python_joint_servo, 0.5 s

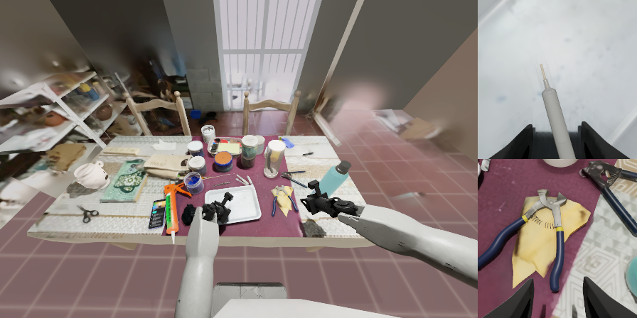R joints -23 -71 61 115 -73 -22 -22, 489 -265 150, 61 26 -75, 40 -92 0, 39. L joints -11 -2 0 -101 -51 43 59, 477 140 34, 39 -31 -87, -62 -78 0, 39. Torso joints -205. Base. Camera 159 61 827, 66 1 -75, 0 -100 -1
right.servo_j([-0.396, -1.241, 1.070, 2.006, -1.278, -0.380, -0.383])
right.gripper.move(0.039)
left.servo_j([-0.189, -0.040, 0.003, -1.770, -0.885, 0.744, 1.032])
left.gripper.move(0.039)
torso.move(-0.205)
base.move(0.000, 0.000, 0.000)

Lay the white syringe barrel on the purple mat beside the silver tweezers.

right.gripper.move(0.040)
left.servo_j([-0.189, -0.044, 0.010, -1.739, -0.878, 0.718, 1.010])
left.gripper.move(0.040)
